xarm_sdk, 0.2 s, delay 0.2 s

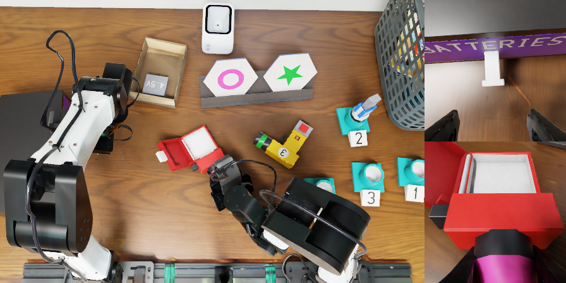R 254 6 14, 75 45 -49, 52 -86 1, 37. L 303 309 104, -4 51 -86, 100 3 -3, 50. Camera 26 34 900, 33 -2 -94, 0 -100 2
right.set_servo_cartesian([253.7, 6.2, 13.6, 178.8, -60.9, 32.3])
right.set_gripper_position(321)
left.set_servo_cartesian([302.8, 308.6, 104.2, -178.1, -30.6, 90.9])
left.set_gripper_position(435)

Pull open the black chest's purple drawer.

right.set_servo_cartesian([253.6, 6.2, 13.6, 178.8, -60.9, 32.3])
right.set_gripper_position(0)
left.set_servo_cartesian([296.2, 324.1, 92.4, -178.7, -32.3, 95.1])
